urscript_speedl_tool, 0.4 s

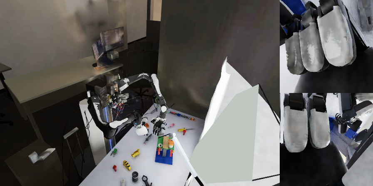R 62 992 1075, 71 23 66, -7 -92 39, 89, tips 29 131 76, 32 16 84, 22 77 10, 38 76 -3, 52 74 -17. L 171 1010 956, 30 12 -95, -33 94 2, 27, tips 33 -95 74, 33 -41 76, 21 -71 12, 36 -70 -1, 51 -70 -13. Camera 1092, 0 53 85, 100 0 0

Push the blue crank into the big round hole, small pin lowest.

speedl(in_tool([0.000, 0.000, 0.000, 0.00, 0.00, 0.00]), a=5) # right
rq_move(3) # right
set_thumb([0.000, 0.000, 0.000]) # right
set_index([0.000, 0.000, 0.000]) # right
set_middle([0.000, 0.000, 0.000]) # right
set_ring([0.000, 0.000, 0.000]) # right
set_little([0.000, 0.000, 0.000]) # right
speedl(in_tool([0.005, 0.000, 0.002, 0.01, 0.00, -0.02]), a=5) # left
rq_move(157) # left
set_thumb([0.000, -0.003, 0.001]) # left
set_index([0.000, 0.002, 0.001]) # left
set_middle([0.000, 0.000, 0.000]) # left
set_ring([0.000, 0.000, 0.000]) # left
set_little([0.000, 0.000, 0.000]) # left
